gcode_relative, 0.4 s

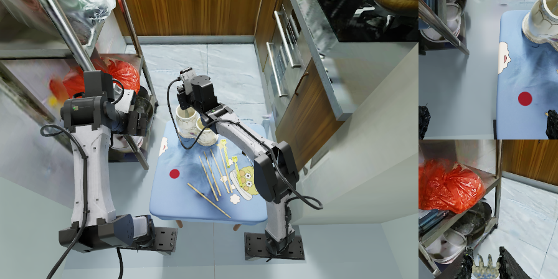R 492 142 260, 76 57 -32, 60 -80 0, 23. L 280 273 304, 49 0 -87, -2 -100 -1, 94. Camera -102 19 869, 52 1 -85, 5 -100 2

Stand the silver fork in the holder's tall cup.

T1 G91 G1 X-1.8 Y-1.1 Z-38.8 A-0.7 B0.8 C-0.1 S21.6
